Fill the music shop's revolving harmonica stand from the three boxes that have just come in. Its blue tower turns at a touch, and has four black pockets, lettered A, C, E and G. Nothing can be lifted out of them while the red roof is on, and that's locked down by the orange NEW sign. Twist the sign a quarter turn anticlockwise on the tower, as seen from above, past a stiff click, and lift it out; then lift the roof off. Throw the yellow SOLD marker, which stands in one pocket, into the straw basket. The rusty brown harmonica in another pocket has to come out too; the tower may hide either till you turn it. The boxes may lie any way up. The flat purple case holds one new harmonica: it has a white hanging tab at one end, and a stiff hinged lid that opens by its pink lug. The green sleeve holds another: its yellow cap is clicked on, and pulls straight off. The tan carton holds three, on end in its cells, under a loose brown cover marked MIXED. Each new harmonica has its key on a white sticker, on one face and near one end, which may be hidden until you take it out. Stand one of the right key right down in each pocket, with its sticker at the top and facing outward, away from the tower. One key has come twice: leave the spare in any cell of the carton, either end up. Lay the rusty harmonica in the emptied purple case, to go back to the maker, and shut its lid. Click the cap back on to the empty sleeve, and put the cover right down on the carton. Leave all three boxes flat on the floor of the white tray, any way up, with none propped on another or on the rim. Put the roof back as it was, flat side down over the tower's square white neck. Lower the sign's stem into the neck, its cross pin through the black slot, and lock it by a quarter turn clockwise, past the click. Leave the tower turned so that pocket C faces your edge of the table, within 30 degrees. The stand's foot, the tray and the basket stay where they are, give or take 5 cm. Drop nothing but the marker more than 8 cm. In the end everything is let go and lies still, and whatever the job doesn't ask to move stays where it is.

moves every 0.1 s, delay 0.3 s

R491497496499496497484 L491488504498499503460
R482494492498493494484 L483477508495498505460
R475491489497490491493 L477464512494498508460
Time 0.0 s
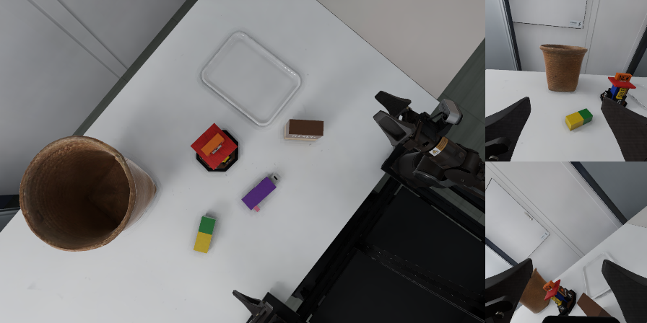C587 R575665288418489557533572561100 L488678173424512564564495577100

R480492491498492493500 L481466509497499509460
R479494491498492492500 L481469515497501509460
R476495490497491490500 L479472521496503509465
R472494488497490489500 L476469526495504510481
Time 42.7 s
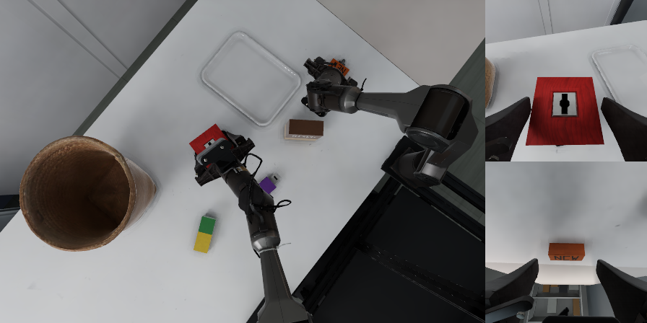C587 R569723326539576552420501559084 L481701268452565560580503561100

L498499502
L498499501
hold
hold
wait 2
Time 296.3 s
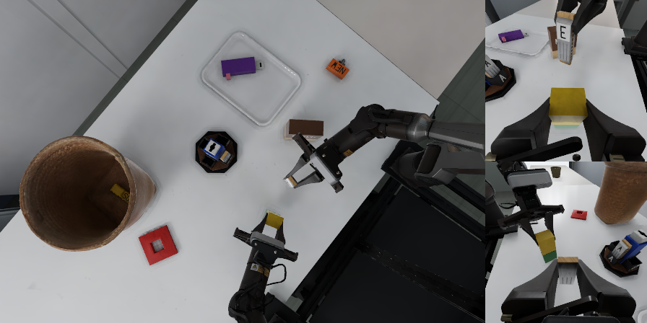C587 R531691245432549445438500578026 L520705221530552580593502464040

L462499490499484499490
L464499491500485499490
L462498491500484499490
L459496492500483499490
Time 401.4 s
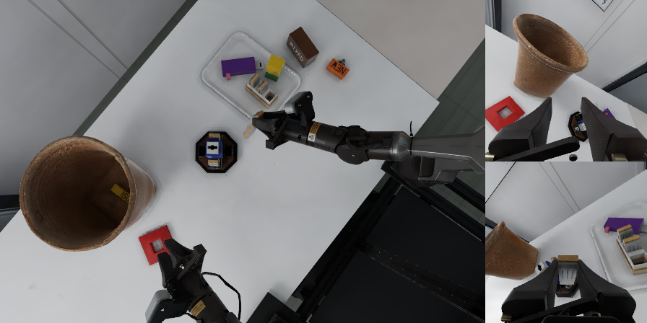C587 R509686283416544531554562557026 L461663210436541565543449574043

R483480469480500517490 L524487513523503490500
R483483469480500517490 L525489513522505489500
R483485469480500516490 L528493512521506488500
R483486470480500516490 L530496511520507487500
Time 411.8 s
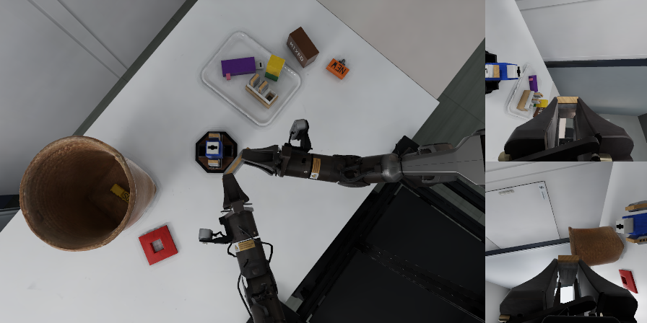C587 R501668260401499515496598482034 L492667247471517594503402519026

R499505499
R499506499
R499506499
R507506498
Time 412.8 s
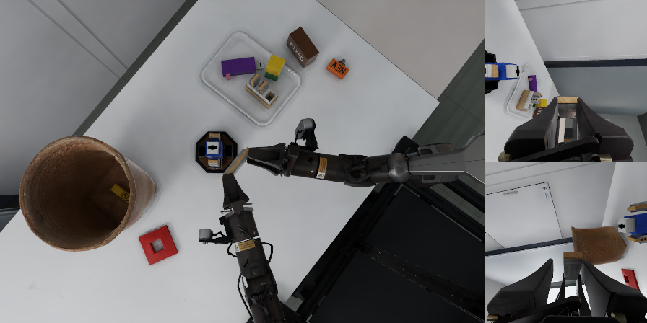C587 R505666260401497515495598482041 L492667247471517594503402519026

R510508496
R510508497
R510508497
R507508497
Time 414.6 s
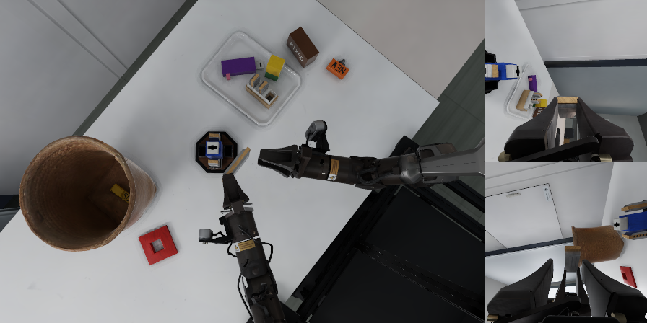C587 R510666259401497516494598481041 L492667247471517594503402519026

R505497493517496499500 L492505498491499514490
R506495491523495500500 L490507497487499518490
R506495490525495500500 L488507496485499520490
R506497490526495500500 L488506495485500520490
R506498491526495500500 L489504494485501520490
R506500491526495501500 L490503494485502519490
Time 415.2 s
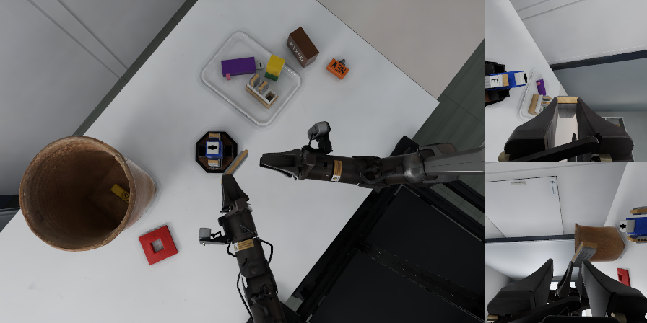C587 R512663257401493511492600497041 L491669246469522592516406529026

R506501491526495501500 L491502494485503518490
R506502491526496501500 L493502493485504518490
R506503491526496500500 L494502493485505518490
R506504491526496500500 L496502493485507518490
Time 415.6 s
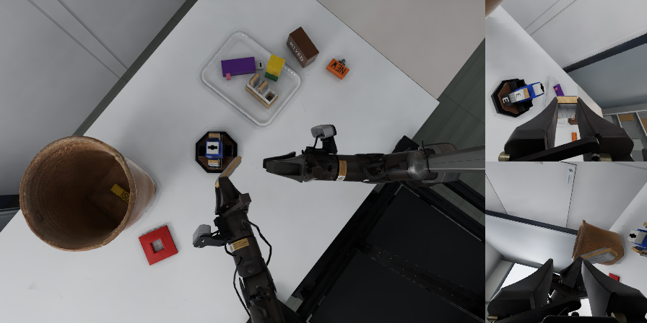C587 R513660254401487502488597523041 L488673244466532588537418544026

R506505491526495500500 L497502493485508517490
R506506491526495501500 L498501493485509517490
R506507491526495501500 L499501493485510517490
R506507491526496501500 L501501493485511517490
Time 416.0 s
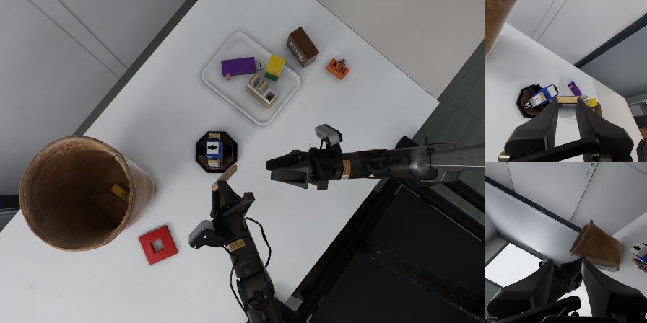C587 R515658252401485493483587547041 L487675242465541584554436554026

R506508491526496501500 L502501493485512516490
R505509492526496501500 L503500493486513516490
R505510492526496501500 L505500493486515515490
R506510491526496501500 L507499494488516513490
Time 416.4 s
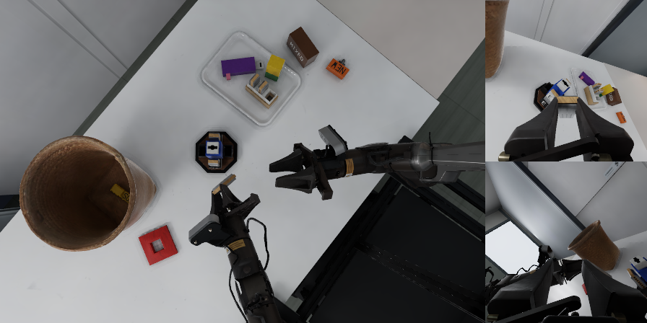C587 R517658249403484483477570568041 L487677240467550580571457556026

R506511491526496501500 L508499494488517512490
R506512492526496500500 L510498494489518512490
R505514493526496500500 L511498494490518512490
R505516493526496500500 L512497494490519512490
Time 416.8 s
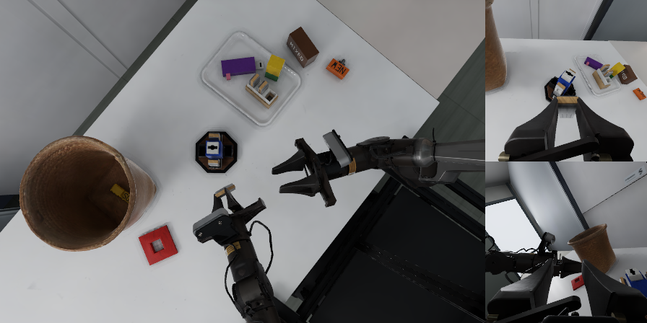C587 R519658246405486473470548583041 L489679238472558576585479548026

R504516493526496500500 L513496494491519512490
R503516494526497500500 L513495494492519512490
R503516494526497500500 L514495494493520511490
R503516495526497501500 L515494495494520510490
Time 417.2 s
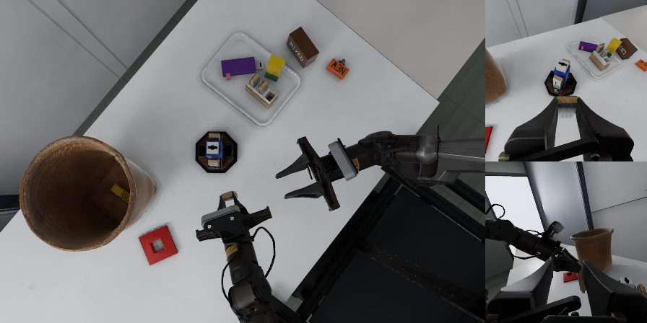C587 R521660242407491464463523590041 L492680236480565574595496530026

R503516495526497501500 L516494495494521510490
R502518496526497501500 L517493495495522510490
R502519496526497502500 L517492494496522509490
R502520496526497502500 L518491494497522509490
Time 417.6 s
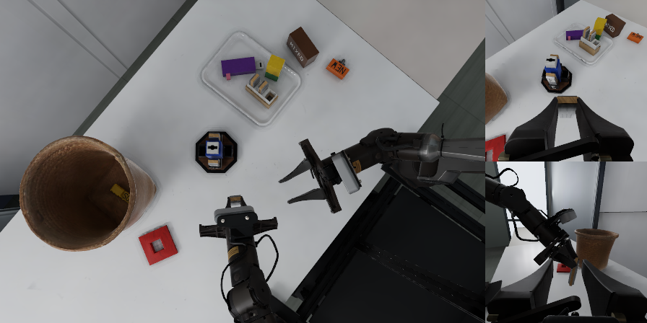C587 R524663239410499457457497590041 L497680234488569571599510507026

R502522496526497502500 L519490494498522509490
R495522494523498501500 L519490494499523509490
R488522490519498500500 L519489494500523508490
R488518492512499499500 L520488494501523508490
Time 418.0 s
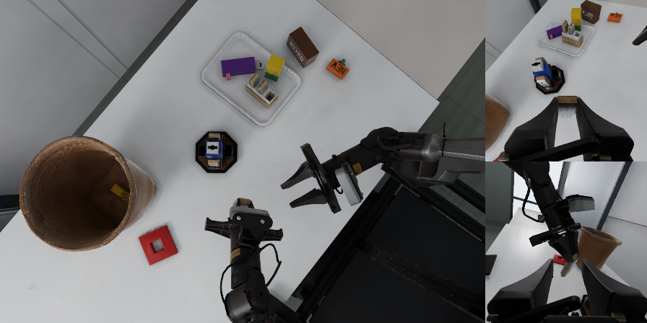C587 R525668237412507453453471583041 L502678233498572569596521481026

R491515498506501497500 L521487494501523508490
R494512502503502497500 L521487494502523507490
R495510503501502496500 L521487494503523507490
R496510503501502497500 L520487494504522507490
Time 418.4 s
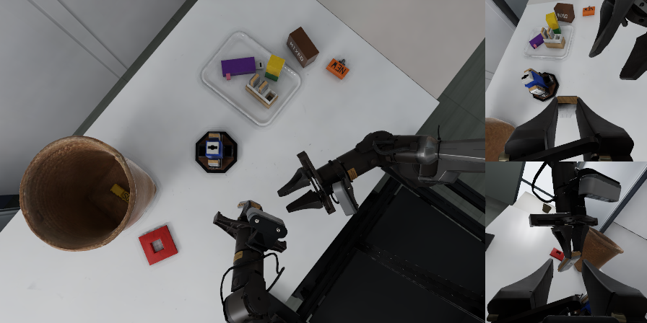C587 R524671233414513451451453574041 L508676231509573567585530456026

R496510503501502497500 L518487494504520506490
R496510503501502497500 L515488495504516504490
R496510503500502496500 L511490497502510502490
R496510502500502496500 L510491497502508501490
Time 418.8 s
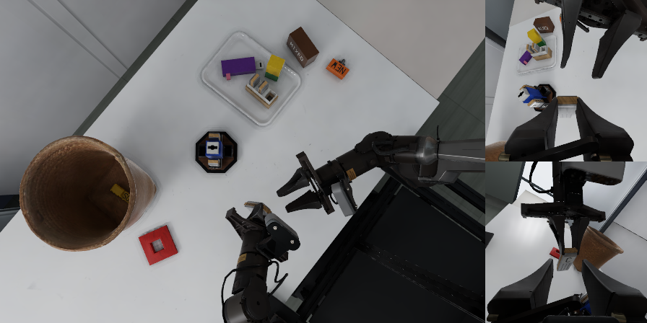C587 R523671233414514451451453573041 L513674229519573566568538438026

R496510503500502496500 L510490497503508501490
R496510503501502496500 L511491496503510501490
R496510503500502496500 L512490496503511502490
R496510503500502497500 L511490496503510501490
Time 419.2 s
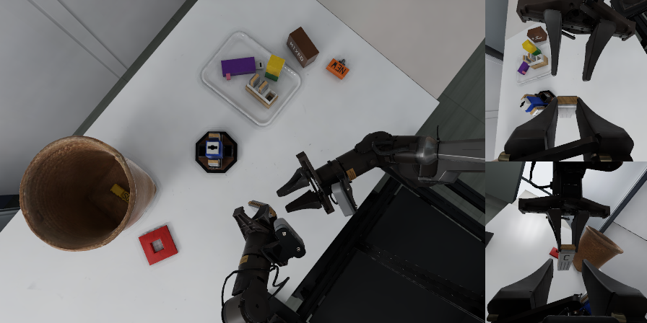C587 R523671233414514451451453573041 L516672229524572565559543431026

R496509502500502497500 L508492497502506500490
R497509502500502497500 L506493498501503499490
R497509502500502497500 L505494499
R497509502500502496500 L504494499
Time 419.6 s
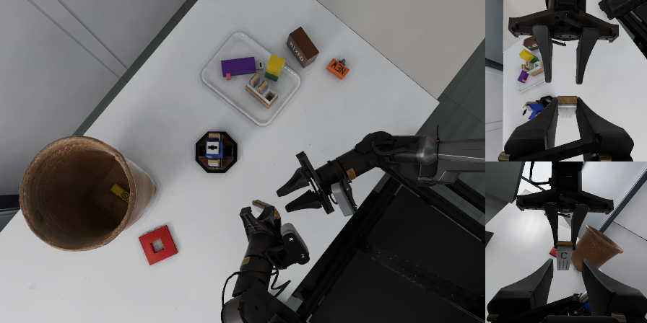C587 R523672233414514452451453573041 L518671228528572564549546426026

R497510501500501496500 L504495498
R497510502501501497500 L504495498
R497510502501501497500 L505495498
R497509501501501497500 L505495498
R497509501500501497500 L505495498
R497510501500501497500 L504495498
R497509501501501497500 L504496498
R497509501501501497500 L504496499
R497509502500501497500 L503497499
R497509502500501497500 L503497499
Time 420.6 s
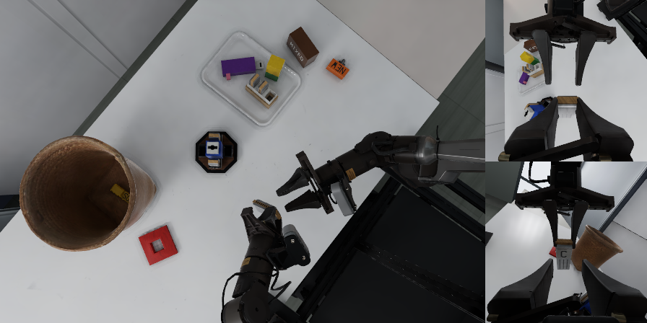C587 R523672234413514452452453574041 L518670228528571564548547426026

R497509501501501497500 L503497500
R497509500501501497500 L503496500
R497509501501501497500 L503496499
R497509502501501497500 L503497499
R497509502501501497500 L503497499
R497509501501501497500 L503497499
R497509501501501497500 L503497499
R497509501501501497500 L503497499
R497509502501502497500 L503497499
R497509502501501497500 L502497500
R497509502500501497500 L502498500
R497509502500502497500
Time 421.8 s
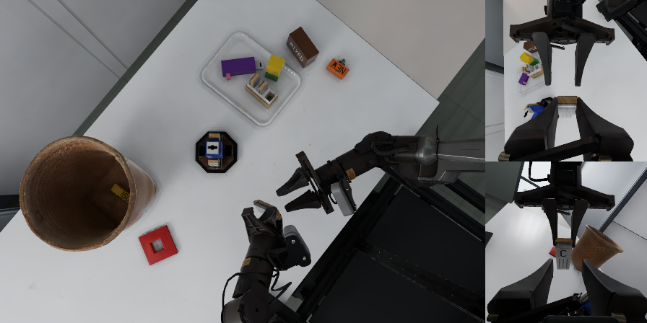C587 R523672234413514452452453574041 L519669227529571564548547426026

R497509501501501497500
R497509501501501497500
R497509502500502497500
R497509502500501497500
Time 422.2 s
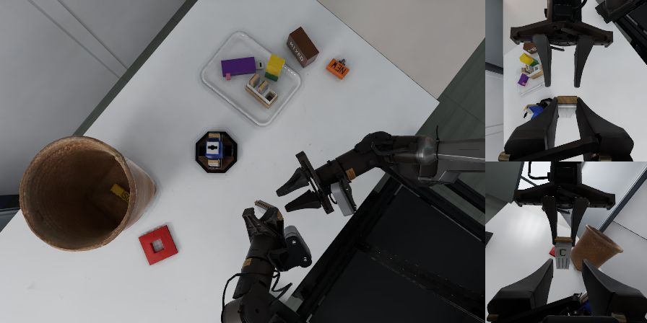C587 R523672234413514452452453574041 L519669227530571564548547426026

R497509502500501497500
R497509501500501497500
R497509501501501497500
R497509501501501497500
R497509501501501497500
R497509501501501497500
R497509502501501497500
R498508501500501497500
R498506501
R498504501
R499504501
R499504501
R499504501
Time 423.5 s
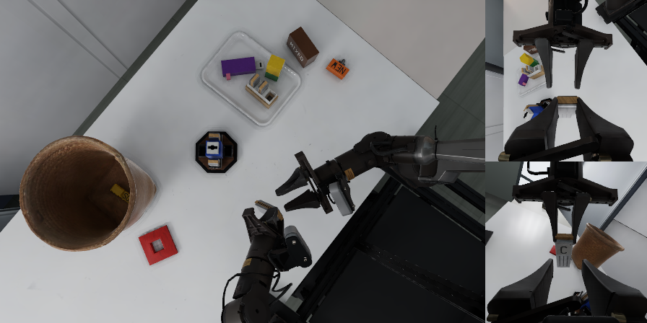C587 R523673234413515452451454574041 L519669227530571564549546426026

R499504501
R499504501
R499504501
R499503501
R499502501
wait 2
R495502495500501498500
R492502490499501497500
R492502491499501497500
R491501493
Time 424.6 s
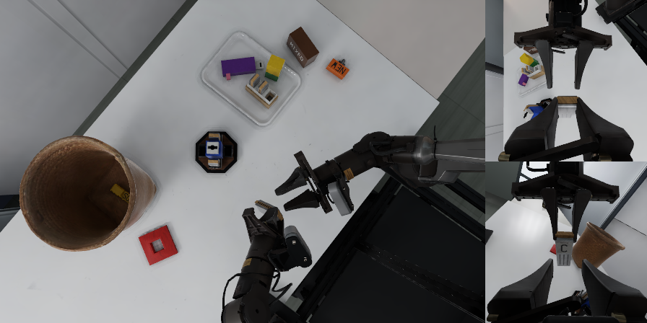C587 R522674234414516453451454574041 L519669227530571564549546426026

R491501495
R491501495
R494501497
R494501498
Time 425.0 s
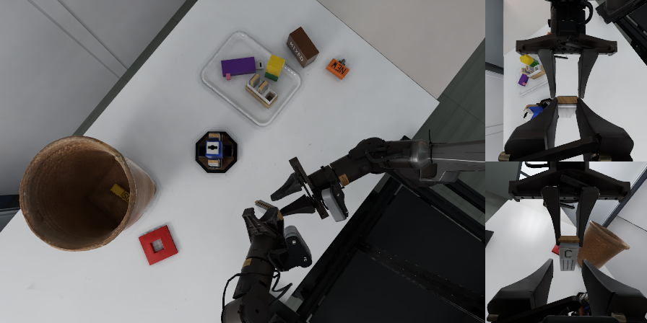C587 R520675231414519453450456574041 L519669227530571564549546426026

R494501497
R493500496
R493500497
R495500498
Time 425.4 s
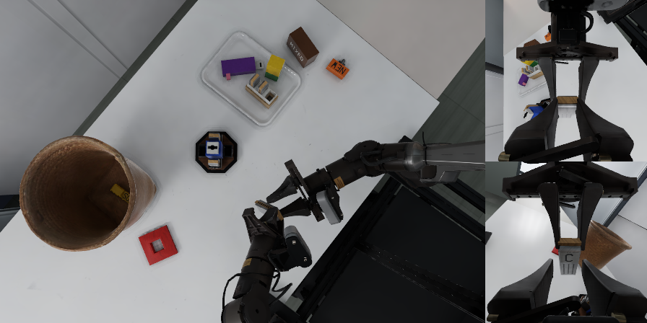C587 R518675229414519453450456575041 L519669227530571564549546426026

R497500499
hold
hold
hold
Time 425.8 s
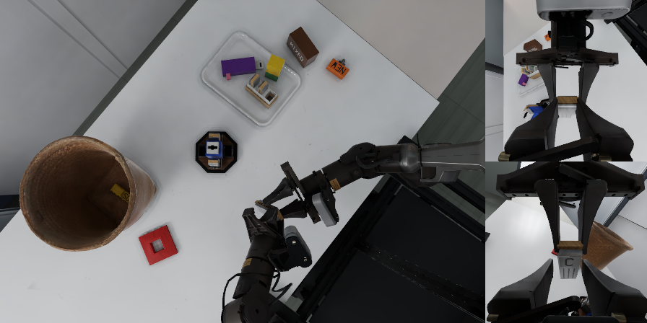C587 R516676228414519453450456575041 L519669227530571564549546426026

R500499500500500500460
R500499500500500500460
R500499500500500500475
R500500500500500500475
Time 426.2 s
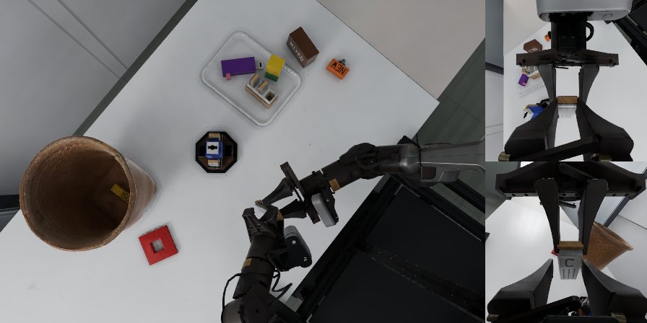C587 R516676228414519453450456575034 L520669227530571564549546426026

R500500500500500500475
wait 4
L499500500500500500519
L499500500500500500519
L500500500500501500515
hold
R501498499
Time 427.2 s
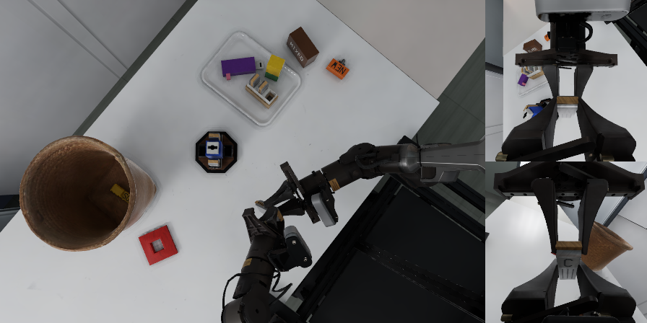C587 R515676228414519453450456575026 L520669227530571564549546426036

R501498499
hold
hold
hold
L496494494
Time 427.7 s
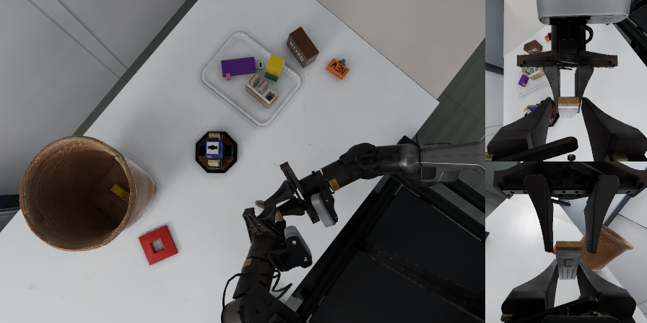C587 R515676228414520453450456575026 L520669227530570564549547426044

L494488488
L493483483
L493481481
L495488486
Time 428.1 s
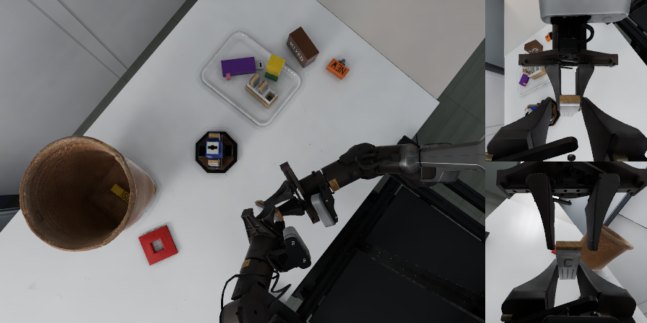C587 R515676228414520453450456575026 L519668227530570564549547426044

L498495492
L500500497
hold
hold
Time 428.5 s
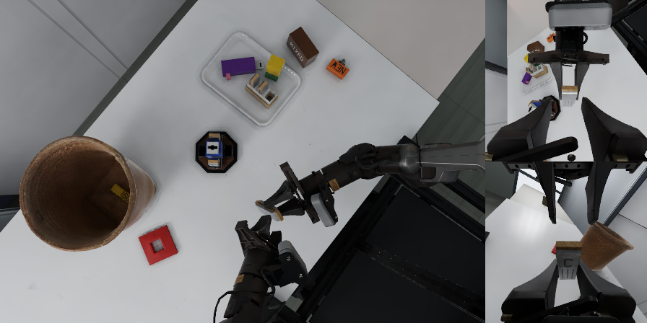C587 R515676228414520453450456575026 L517662222531570564549546426044

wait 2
R513497507
R526494514
R531495517
R520498512 L491510505498495498460
